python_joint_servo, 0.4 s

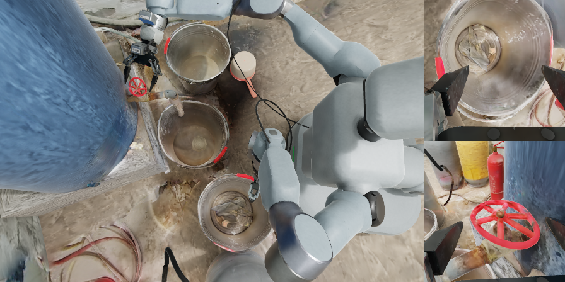R joints 40 61 -97 34 100 3 -77, 715 -121 649, 20 90 -39, 98 -22 1, 93. L joints 108 69 -78 -130 -16 -21 75, 249 188 470, -3 44 -90, 32 86 40, 79. Camera 408 255 1516, 3 -24 -97, -99 -11 0
right.servo_j([0.698, 1.069, -1.689, 0.586, 1.744, 0.050, -1.343])
right.gripper.move(0.093)
left.servo_j([1.888, 1.206, -1.359, -2.276, -0.287, -0.372, 1.310])
left.gripper.move(0.079)

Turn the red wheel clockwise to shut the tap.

right.servo_j([0.692, 1.084, -1.689, 0.588, 1.747, 0.046, -1.326])
right.gripper.move(0.050)
left.gripper.move(0.080)
